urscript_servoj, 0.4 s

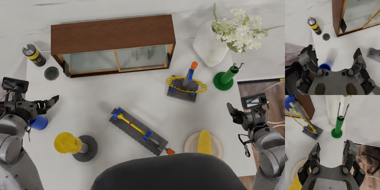R joints -108 -83 121 -133 -63 -27 52, 373 -353 154, 85 12 -51, 17 -99 5, 79. L joints 82 -84 -116 -117 62 -33 -69, 463 348 179, 79 -21 -57, -26 -97 -1, 121. Camera 188 12 975, 28 -3 -96, -9 -100 0
servoj([-1.8864, -1.4460, 2.1159, -2.3130, -1.0950, -0.4692, 0.9063]) # right
rq_move(88) # right
servoj([1.4332, -1.4608, -2.0303, -2.0386, 1.0756, -0.5835, -1.2020]) # left
rq_move(0) # left

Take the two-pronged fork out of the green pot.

servoj([-1.8241, -1.5882, 2.0037, -2.2237, -1.3664, -0.3543, 0.5814]) # right
rq_move(118) # right
